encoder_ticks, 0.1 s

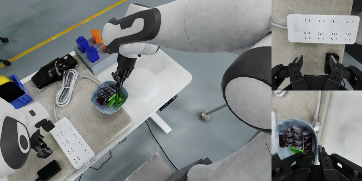R joints -7 9 4 -126 28 124 -80, 511 -192 138, -11 41 -91, 23 -88 -42, 7. L joints -7 -7 -3 -143 -1 136 29, 448 170 154, 0 -1 -100, -99 -12 1, 59. Camera 143 0 781, 40 -30 -86, -59 -80 1
1973,2147,2098,611,2370,3454,1135,7,1970,1967,2016,417,2038,3598,2374,59

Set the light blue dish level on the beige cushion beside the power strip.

2002,2107,2122,564,2397,3490,1196,0,1970,1967,2016,417,2038,3598,2374,59
